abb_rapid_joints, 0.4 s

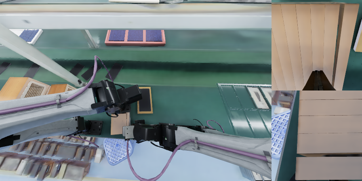R joints 88 91 36 7 -6 -7, -5 43 62, -8 66 -75, 99 13 0, 23. L joints -65 89 64 -65 0 -72, 110 96 121, -1 0 -100, 13 -99 -1, 0. Camera 57 9 568, 35 4 -94, 5 -100 -2
T_ROB_R: MoveAbsJ [88.1,91.3,35.6,7.2,-6.0,-7.0], vmax, fine, tool0;
T_ROB_R: g_MoveTo 22.5;
T_ROB_L: MoveAbsJ [-64.9,88.7,63.6,-65.5,0.3,-72.2], vmax, fine, tool0;
T_ROB_L: g_MoveTo 0.0;

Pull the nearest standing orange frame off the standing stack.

T_ROB_R: MoveAbsJ [86.9,84.4,31.4,4.2,-7.0,-8.0], vmax, fine, tool0;
T_ROB_R: g_MoveTo 0.0;
T_ROB_L: MoveAbsJ [-64.7,88.4,63.0,-65.1,0.3,-72.0], vmax, fine, tool0;
